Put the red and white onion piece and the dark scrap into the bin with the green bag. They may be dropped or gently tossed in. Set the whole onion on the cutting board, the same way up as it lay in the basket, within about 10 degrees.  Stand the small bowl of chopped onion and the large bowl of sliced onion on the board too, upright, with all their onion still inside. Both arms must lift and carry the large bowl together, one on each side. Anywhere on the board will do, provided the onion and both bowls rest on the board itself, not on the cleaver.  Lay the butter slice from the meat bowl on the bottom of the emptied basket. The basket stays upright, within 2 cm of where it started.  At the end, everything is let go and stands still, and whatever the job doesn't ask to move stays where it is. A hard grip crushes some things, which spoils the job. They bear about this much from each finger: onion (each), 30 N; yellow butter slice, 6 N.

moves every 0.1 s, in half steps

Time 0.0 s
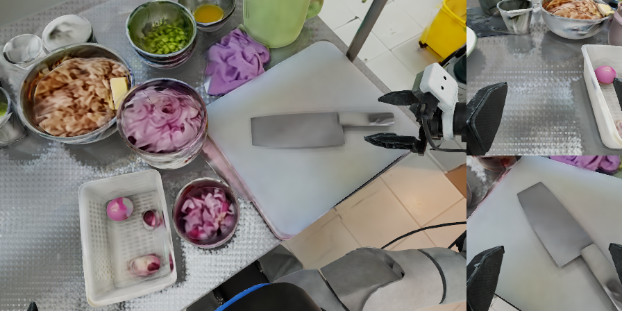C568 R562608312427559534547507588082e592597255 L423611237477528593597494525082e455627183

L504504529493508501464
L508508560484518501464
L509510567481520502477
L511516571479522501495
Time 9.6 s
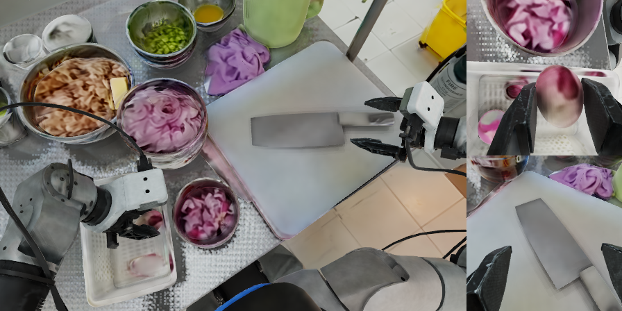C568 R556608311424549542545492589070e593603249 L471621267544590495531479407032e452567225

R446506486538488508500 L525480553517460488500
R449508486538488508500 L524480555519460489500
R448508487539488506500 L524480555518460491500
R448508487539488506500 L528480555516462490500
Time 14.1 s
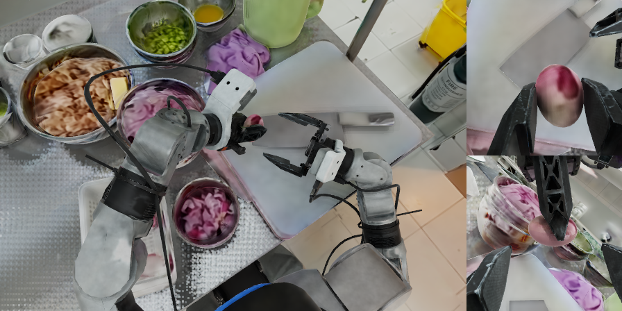C568 R517611305406494534531441574070e572636250 L514615310566564539567474431032e469583252

R441498524468492506500
R442500522479494503500
R449502521488498501500
R470504514496502500494
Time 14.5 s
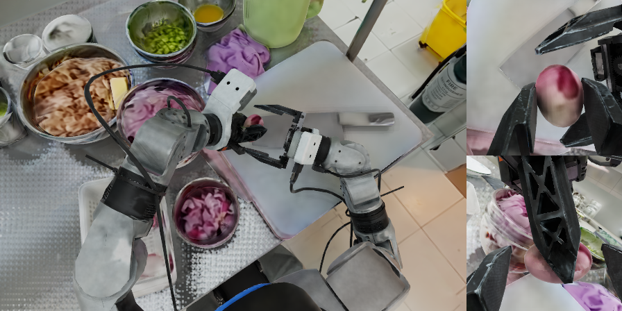C568 R509610307405495530529450582070e570636258 L514615310566564539567474431032e469583252

R487506512498504499494
R498504508498502499488
R501500507500502500488
R502500505500502500488
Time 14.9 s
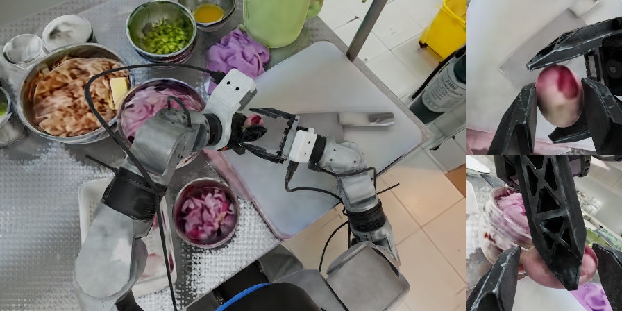C568 R507611308405496531529451582053e569636259 L514615310566564539567474431032e469583252

R500500504500502500488
R500498504500502500488
R501498503501502498488
R501500503500502500494
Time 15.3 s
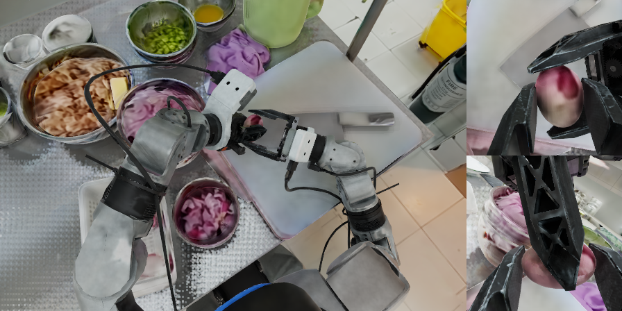C568 R507611308405496531529451582049e569636259 L514615310566564539567474431032e469583252

R501500503500500500494
R500498500502500501494 L501500498501500498520
R500498500500500500504 L501500498501500498520
R500500500 L500500500500500500513
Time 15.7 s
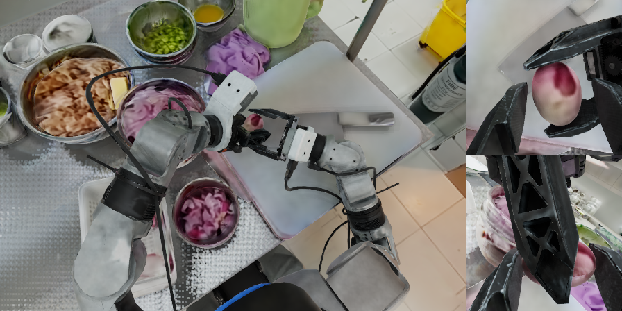C568 R507611309405496532530451582049e569636259 L514615309566564539567474430049e469584252

L496498503
L497498501
hold
hold
